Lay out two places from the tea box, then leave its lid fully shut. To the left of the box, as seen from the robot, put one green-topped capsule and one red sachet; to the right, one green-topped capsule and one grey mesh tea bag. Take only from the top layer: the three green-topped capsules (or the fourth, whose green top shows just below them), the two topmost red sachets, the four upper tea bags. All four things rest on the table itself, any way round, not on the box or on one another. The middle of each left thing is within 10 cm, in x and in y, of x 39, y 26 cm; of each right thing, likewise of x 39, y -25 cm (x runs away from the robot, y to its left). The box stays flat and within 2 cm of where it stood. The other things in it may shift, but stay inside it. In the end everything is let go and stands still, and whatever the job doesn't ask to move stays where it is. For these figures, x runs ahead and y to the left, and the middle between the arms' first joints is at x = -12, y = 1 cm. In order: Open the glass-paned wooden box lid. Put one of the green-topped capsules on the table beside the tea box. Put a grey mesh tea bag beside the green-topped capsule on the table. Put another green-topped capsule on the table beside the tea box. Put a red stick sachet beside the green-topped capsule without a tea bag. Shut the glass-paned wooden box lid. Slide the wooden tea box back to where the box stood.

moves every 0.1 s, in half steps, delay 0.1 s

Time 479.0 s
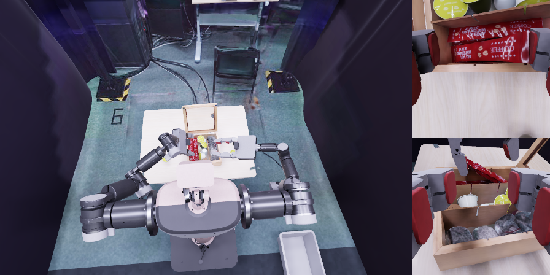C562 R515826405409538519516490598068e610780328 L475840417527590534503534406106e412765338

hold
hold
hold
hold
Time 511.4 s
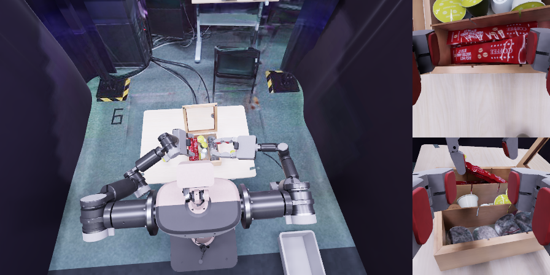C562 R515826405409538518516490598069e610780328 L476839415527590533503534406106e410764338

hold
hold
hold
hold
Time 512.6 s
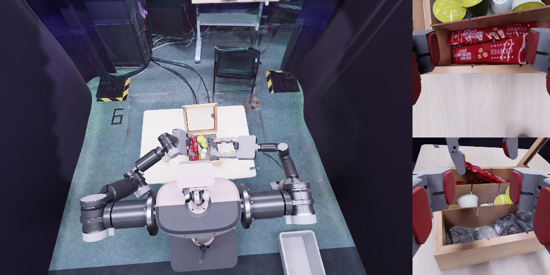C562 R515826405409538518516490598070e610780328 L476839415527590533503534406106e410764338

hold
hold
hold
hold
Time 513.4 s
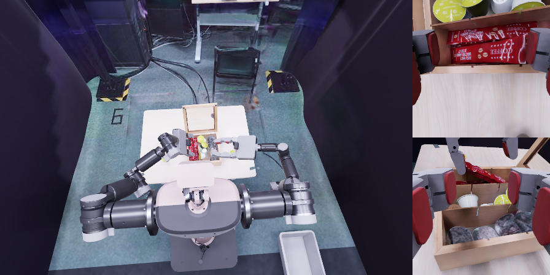C562 R515826405409538518516490598068e610780328 L476839415527590533503534406106e410764338

hold
hold
hold
hold
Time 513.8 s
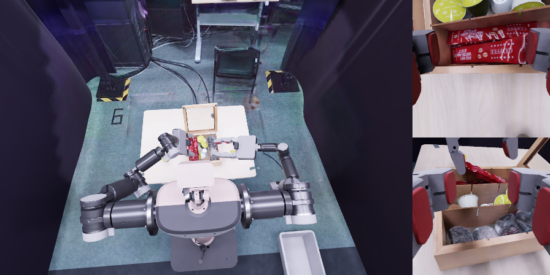C562 R515826405409538518516490598069e610780328 L476839415527590533503534406106e410764338

hold
hold
hold
hold
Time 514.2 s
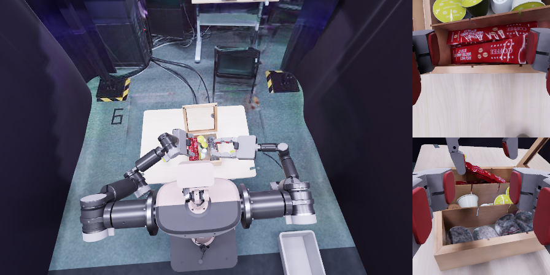C562 R515826405409538518516490598071e610780328 L476839415527590533503534406106e410764338

hold
hold
hold
hold
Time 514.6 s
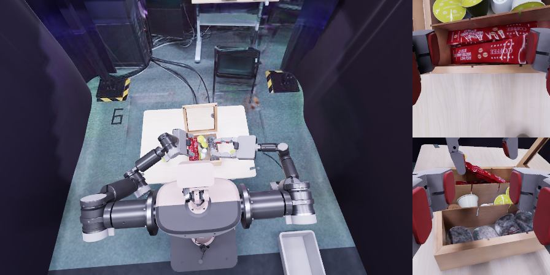C562 R515826405409538518516490598069e610780328 L476839415527590533503534406106e410764338

hold
hold
hold
hold
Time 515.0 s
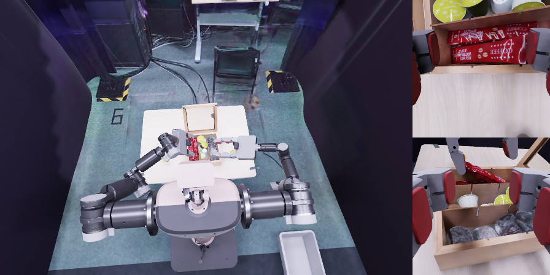C562 R515826405409538518516490598069e610780328 L476839415527590533503534406106e410764338

hold
hold
hold
hold
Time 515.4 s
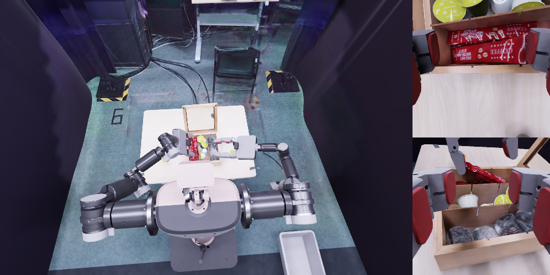C562 R515826405409538518516490598068e610780328 L476839415527590533503534406106e410764338

hold
hold
hold
hold
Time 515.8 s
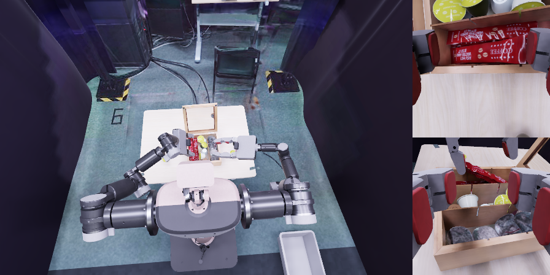C562 R515826405409538518516490598069e610780328 L476839415527590533503534406106e410764338

hold
hold
hold
hold
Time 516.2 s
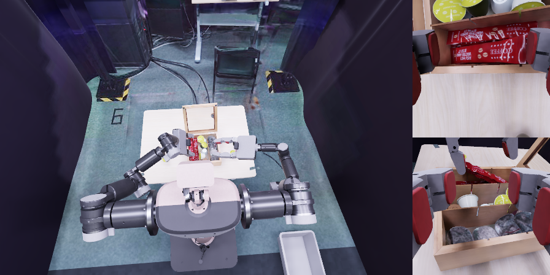C562 R515826405409538518516490598070e610780328 L476839415527590533503534406106e410764338

hold
hold
hold
hold
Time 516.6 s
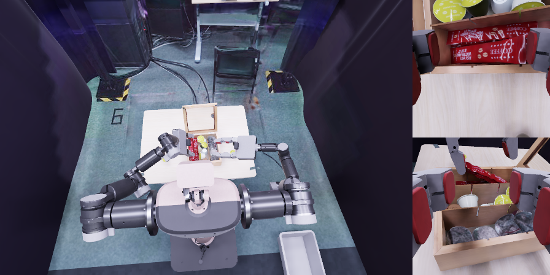C562 R515826405409538518516490598070e610780328 L476839415527590533503534406106e410764338

hold
hold
hold
hold
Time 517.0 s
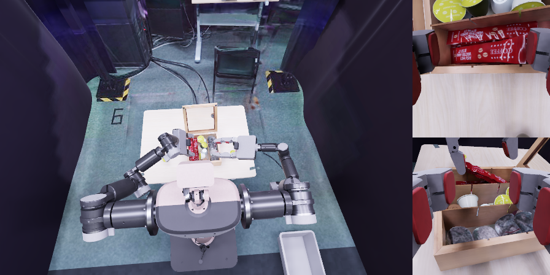C562 R515826405409538518516490598069e610780328 L476839415527590533503534406106e410764338

hold
hold
hold
hold
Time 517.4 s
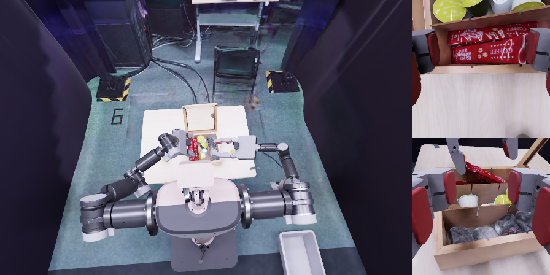C562 R515826405409538518516490598068e610780328 L476839415527590533503534406106e410764338

hold
hold
hold
hold
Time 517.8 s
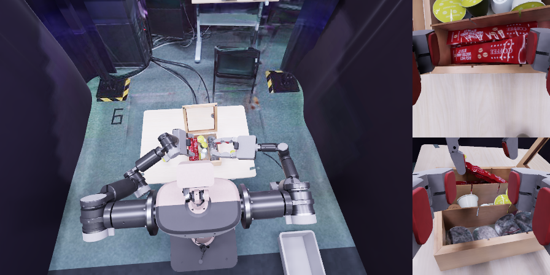C562 R515826405409538518516490598069e610780328 L476839415527590533503534406106e410764338

hold
hold
hold
hold
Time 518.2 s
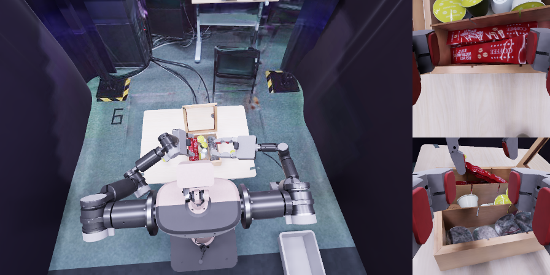C562 R515826405409538518516490598069e610780328 L476839415527590533503534406106e410764338

hold
hold
hold
hold
